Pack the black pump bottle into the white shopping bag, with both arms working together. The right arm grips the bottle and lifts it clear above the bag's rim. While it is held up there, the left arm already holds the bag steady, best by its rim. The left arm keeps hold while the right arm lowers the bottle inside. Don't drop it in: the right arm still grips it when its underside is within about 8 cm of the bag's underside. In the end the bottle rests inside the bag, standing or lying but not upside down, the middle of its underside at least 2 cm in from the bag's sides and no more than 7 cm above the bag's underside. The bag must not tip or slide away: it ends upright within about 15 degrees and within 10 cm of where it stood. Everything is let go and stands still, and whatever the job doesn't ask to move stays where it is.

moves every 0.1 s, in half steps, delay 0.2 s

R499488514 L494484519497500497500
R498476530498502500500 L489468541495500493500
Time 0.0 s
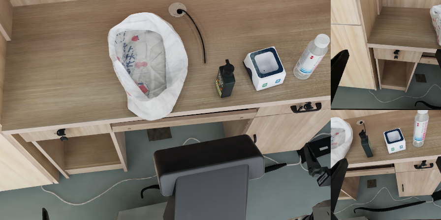C566 R592693319484522596598513513105 L429696278475514596597500525105

R491478543494500499495 L487472559490500490500
R491482549490502498495 L486478565490500490500
R491492553490504498494 L487492569488498489495
R490498557490504500500 L491500572488500489495
R484510556488502497495 L506510575488506489495
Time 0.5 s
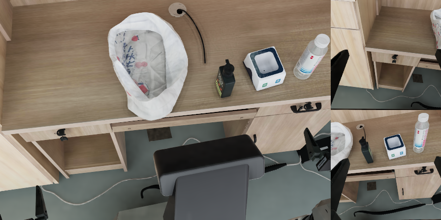C566 R591687328486522597599513511099 L424689291472521594595495529103

R480520553488500497500 L499514573488498489500
R477528552488500497500 L509522573488502491500
R479536551487502495500 L509524572488500491500
R473540548487500495494 L514528568488500491495
R476542544488502497494 L516526569489500494495
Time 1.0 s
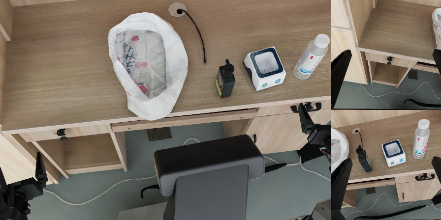C566 R587688341489526596599513508095 L425693309475532591595490529099

R475544542489500496494 L520528568489500494495
R475546542489500496500 L522528568491500494500
R473548539489502496500 L527528565491500496500
R474552537489502494500 L529530564491500496500
R470552535489500494494 L534530562491500496500
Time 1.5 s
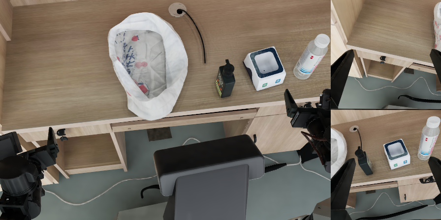C566 R582694351492529595599513504087 L429700325475542587594488532092

R470554535489502494494 L534532560491500496500
R469552532489500494495 L538532559492500498494
R467552532489500494500 L541534558490500498494
R469548532493502496500 L546534555490500498494
R465546531495500497500 L546530555492500498500
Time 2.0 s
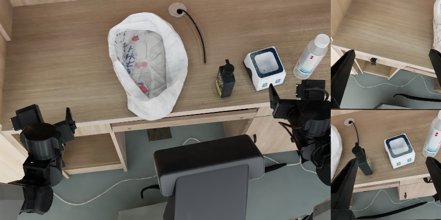C566 R576704359495535594600509502079 L437708340476549584593488534087

R466548527493500494494 L550532552492500500500
R466548527493502494494 L551532550494500501500
R464546527495502495494 L555530549494500501500
R462546527 L554530546494500501500
R462546525495500497500 L558528545494502501494
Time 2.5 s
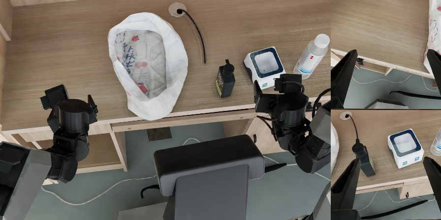C566 R568713366498537593600506500073 L447716352474554580593491537084

R462548523495500495500 L559530541494500501494
R463544521497500495495 L561528540495500503495
R461546518497502495495 L563528538495500503500
R461546518497502495495 L566526537495500503500
R459544518 L564524534
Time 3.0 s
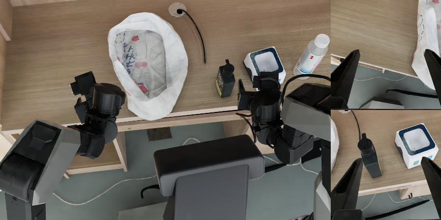C566 R560722372500539592600504498067 L460723362472558576592495538078

R473530511 L544514522
R478526508498500498500 L537512516498500502500
R478524510499502496500 L537512516
R478526510 L543508517500502502500
R482520506 L532510511
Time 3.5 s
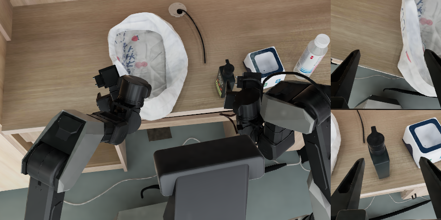C566 R553729375502540592600501498064 L470728368470560575592498539077

R487516505498500498495 L525506509500500500495
R489512506498500498495 L521504509500500500495
R489510504 L521504507
R491508504 L520504504
R491510504 L520502504
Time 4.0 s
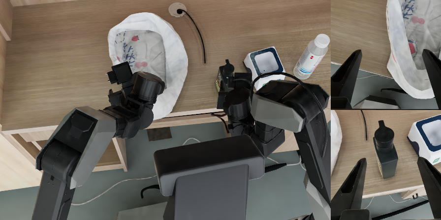C566 R550732376502540591600500498060 L476730371470560574593499538073

R491510504 L519504506500500502500
R491510502 L517504506
R496506501 L514502503
L508498500
L504496499
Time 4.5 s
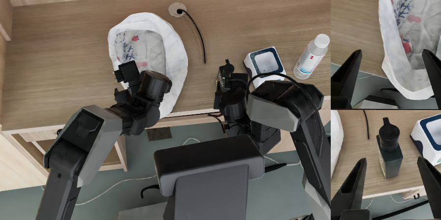C566 R548734376502541591600500498060 L479732372469560574593501538073

L504496499
L504496499
L504498499
L504498499
hold
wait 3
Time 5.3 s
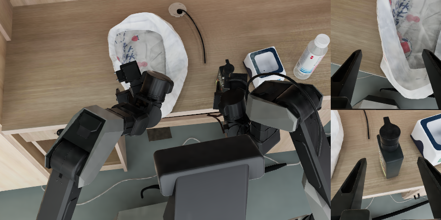C566 R548734376502541591600500498060 L479731372470560574593500538073

R501512525 L497512505493500496500
R499522551 L495526513485500495500
R505532562 L490536520483500494500
R509534563 L482544525483498494500
R508530549 L485542523491498496500
R507522536 L487538524497498497500
R504512517498502498460 L490534518
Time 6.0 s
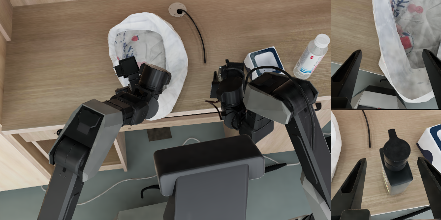C566 R547740389501540592600501498060 L478739376473570566593501538073

R503506507500502498460 L488528516
R502502502500500500460 L491518514
R500502500500498500472 L494514511
R500474500500498500472 L494508507500500500460
R500448500500500500472 L497504505500500500460
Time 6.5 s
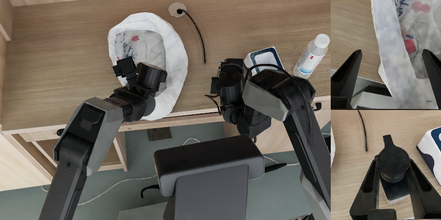C566 R548741391503540591600500497029 L477745379473571565592501538073

R495422503500498500490 L497502503500500500460
R490400508505496503490 L495502503500500500460
R487396512510496508490 L496502501500500500468
R473402513510490508490 L496502501500500500468
R460410514507484506490 L496502501500500500468
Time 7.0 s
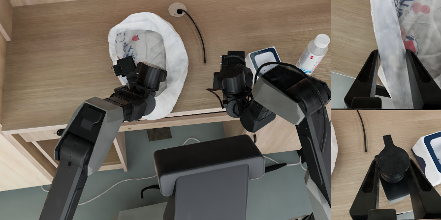C566 R548730391502544590600497499029 L477745379473570565592500538032

R458412514507482506490
R456412515509482506490
R452414516507480506490
R452418514507478506490
R454418515507480506490
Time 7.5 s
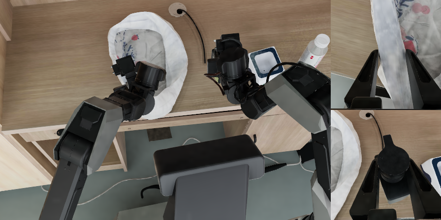C566 R538716393487545589599498515029 L476745380473570566592500538032

R456424513507482506490
R461430512507484506490
R469440510507486506490
R476448509505488503490
R480454508505492503490
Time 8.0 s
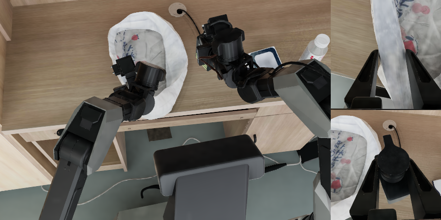C566 R528705396473544586595499531029 L476745380473570566592500538032

R482458506505494505490
R485462505505494505490
R487466503505494503490
R489464504505494503490
R489464504505496503490
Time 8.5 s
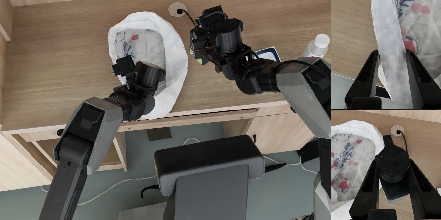C566 R525700397468544584593499536029 L476745380473570566592500538032

R489464506507496506490
R491468504507496506490
R496476501505498503490
R498478502
R498478502
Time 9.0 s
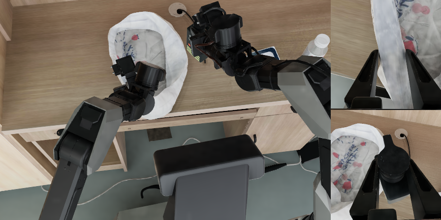C566 R523698397465544583592499539029 L476745380473570566592500538032

R498478502505500503490
R498478502
R498480502
R500486502
R500494500
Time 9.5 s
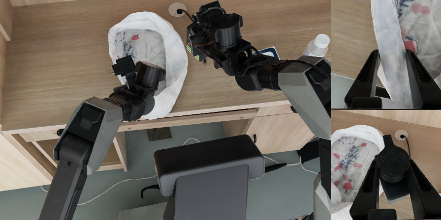C566 R523696397465542583592499539029 L476745380473570566592500538032

hold
hold
hold
R476506505500488500490
R453512510500476500490
R439520516498472500490
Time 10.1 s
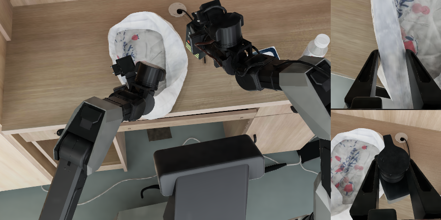C566 R521695397462541583591499542029 L476745380473570566592500538032

R437532517497470497490
R433534518497470497490
R435534519496470499490
R435534519496470499490
R435534519497470497490
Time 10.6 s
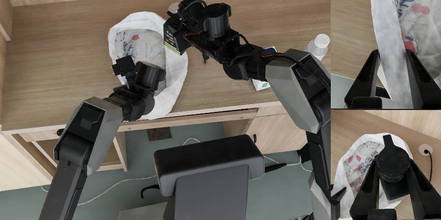C566 R504697400440540569575500566029 L476745380473570566592500538032

R437540517498470498490
R439546518498472498490
R454568515495480497490
R467582511495486497490
R485594505495492497490
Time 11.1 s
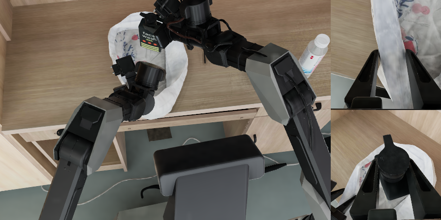C566 R489702403424539552557499582029 L476745380473570566592500538032

R495594503
R502590500
R504590499
R504588499
R504586499
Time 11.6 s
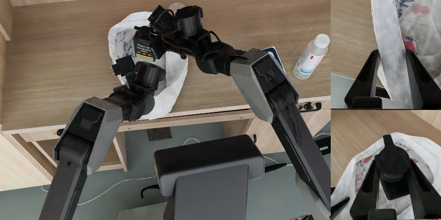C566 R486720404423540549554500584029 L476745380473570566592500538032

R502564498
R503554497
R502546498
R504544499
R504544499
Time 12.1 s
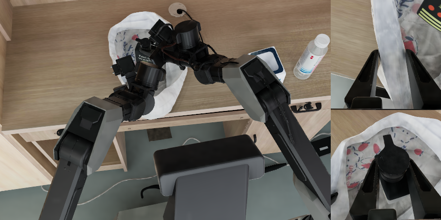C566 R486731404423540549554500584029 L476745380473570566592500538032

R504536499
R502530498
R502526498
R504526499
R504526499
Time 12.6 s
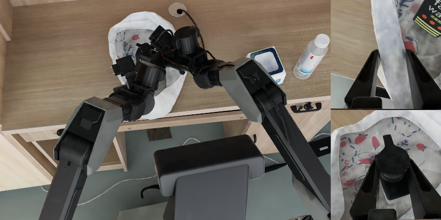C566 R487737404423541549554500584029 L476745380473570566592499538032

R504528499
R504522499
R504516499
R504510499
R502510498
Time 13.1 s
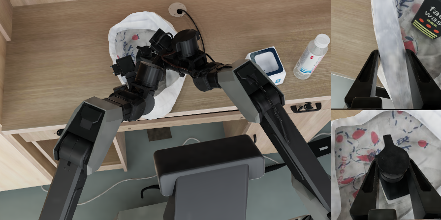C566 R487740404423541549554500584029 L476745380473570566592499538032

R502510498
R502508498
R502506498
R502506498
hold
R500502500500500500540 L500500500500500500540
R500502500500500500540 L500500500500500500540
R500504498498500498538 L500500500500500500533
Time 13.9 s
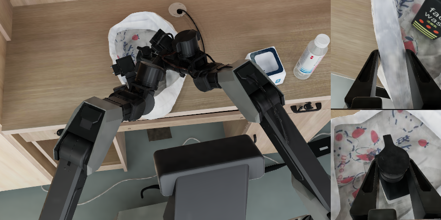C566 R487740404423540549554500584035 L476745380473570566592500538038

R502506498498500498518 L500500500500500500514
R500504498
hold
hold
hold
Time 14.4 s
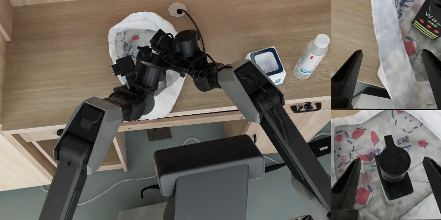C566 R487741404423541549554500584073 L476745380473570566592500538072

R507480495 L503478495
R512456492 L505454487
R521426488 L505428477
R530408484 L507410469
R541404478 L501412455
R548406476 L495420446
R543418479 L492434449
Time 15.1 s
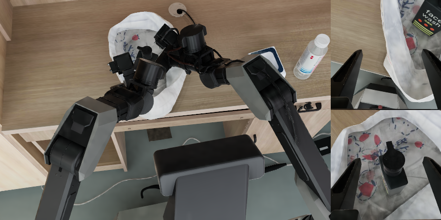C566 R492728400423542548553501585073 L476731373473571565592501538072

R537428481 L493444458
R521456488 L499466477
R509478496 L502486492
R504494499 L503500497
R502504498 L502500498
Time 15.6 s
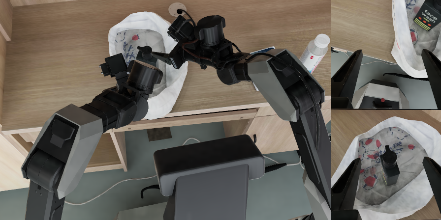C566 R499714396423540549554500584073 L474720365473570566593500538072

R502504498 L504498499
L504498501
L504498501
hold
hold
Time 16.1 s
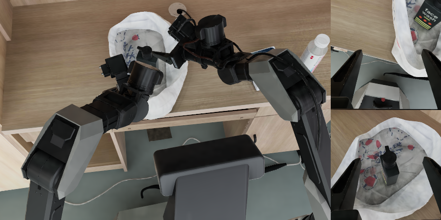C566 R500715396423541549554500584073 L474720365473571566593500538072

hold
hold
hold
hold
hold
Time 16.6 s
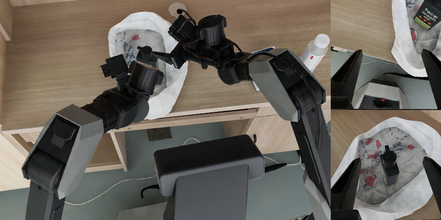C566 R500715396423541549554500584073 L474720365473571566593500538072

hold
hold
hold
hold
hold
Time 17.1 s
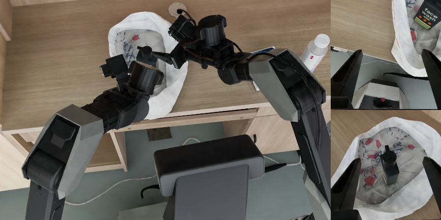C566 R500715396423541549554500584073 L474720365473571566593500538072

done
